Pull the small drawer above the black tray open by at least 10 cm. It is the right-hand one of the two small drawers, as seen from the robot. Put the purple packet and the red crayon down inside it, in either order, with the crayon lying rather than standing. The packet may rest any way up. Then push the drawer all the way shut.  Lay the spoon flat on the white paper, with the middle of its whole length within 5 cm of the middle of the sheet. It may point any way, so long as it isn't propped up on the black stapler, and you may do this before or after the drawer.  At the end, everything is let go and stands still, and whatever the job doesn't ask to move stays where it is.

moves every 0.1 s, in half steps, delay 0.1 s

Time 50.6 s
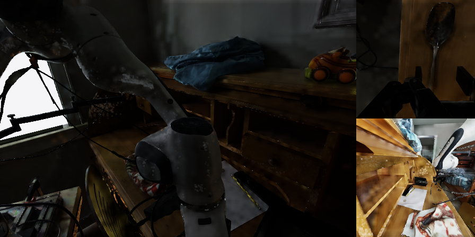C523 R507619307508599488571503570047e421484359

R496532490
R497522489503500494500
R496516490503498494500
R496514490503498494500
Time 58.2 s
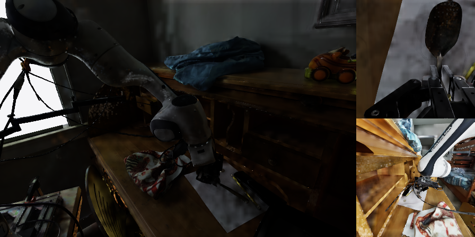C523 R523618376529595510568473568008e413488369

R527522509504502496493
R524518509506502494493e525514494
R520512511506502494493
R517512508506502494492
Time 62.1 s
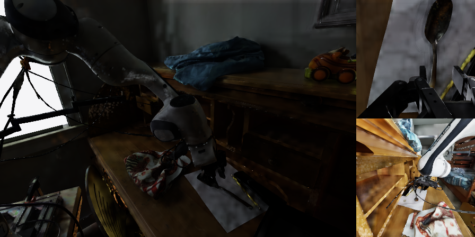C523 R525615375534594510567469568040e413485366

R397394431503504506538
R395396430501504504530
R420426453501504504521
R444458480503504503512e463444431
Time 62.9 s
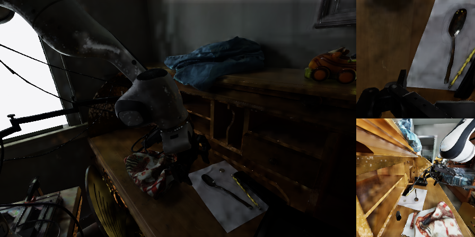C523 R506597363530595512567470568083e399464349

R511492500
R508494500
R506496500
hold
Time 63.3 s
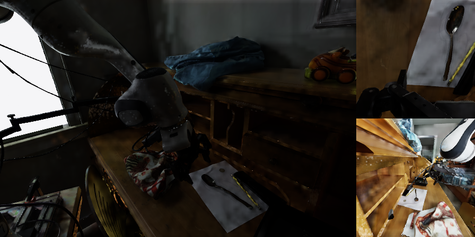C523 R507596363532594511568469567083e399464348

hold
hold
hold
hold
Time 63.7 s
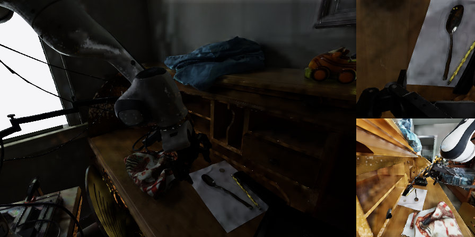C523 R508595363532594511568469566083e399464348

hold
hold
hold
hold
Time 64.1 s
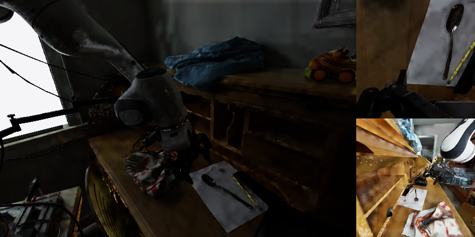C523 R508595363532594511568469566083e399464348

hold
hold
hold
hold
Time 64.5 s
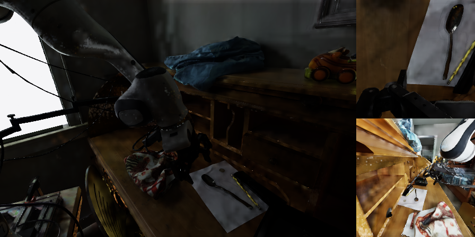C523 R508595363532594511568469566083e399464348

done
